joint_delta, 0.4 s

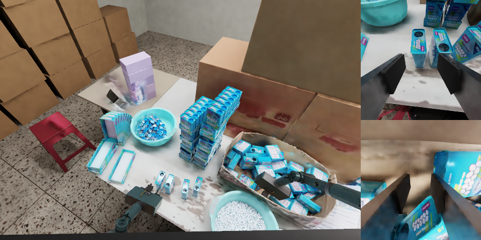R joints -62 58 20 -37 85 34 -150, 452 -464 34, 12 15 -98, 60 78 19, 30. L joints -76 -85 139 -67 78 25 -88, 445 136 123, 70 -30 -64, -39 -92 0, 47. Torso joints 308. Base. Camera 106 -1 1047, 67 -1 -75, -1 -100 0

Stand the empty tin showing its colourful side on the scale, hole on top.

R516528498524489511493499 L500500500500500500500499 B500500500
